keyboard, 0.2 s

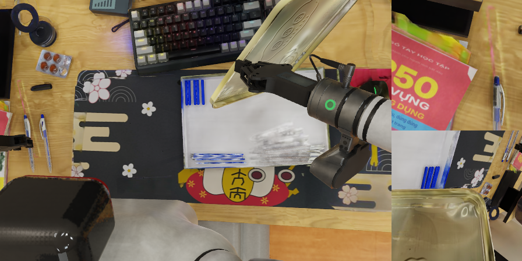R -22 600 152, -76 47 45, -64 -69 -35, 2. L -535 819 42, 0 100 0, 98 0 19, 24. Camera 854, -16 98 8, 99 16 0

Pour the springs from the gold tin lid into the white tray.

R> d16 f1 s23 i6 j4 x2
